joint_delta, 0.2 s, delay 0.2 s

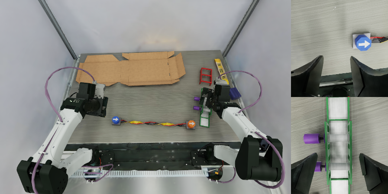R joints -4 68 34 -13 7 8, 298 -341 73, 67 -17 -72, -25 -97 0, 78. L joints -9 60 50 -52 0 2, 221 275 125, 45 -7 -89, -17 -99 -1, 51. Camera -112 24 853, 50 1 -87, -1 -100 -2

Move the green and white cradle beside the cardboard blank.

R496536470571491489499 L500500500500500500499
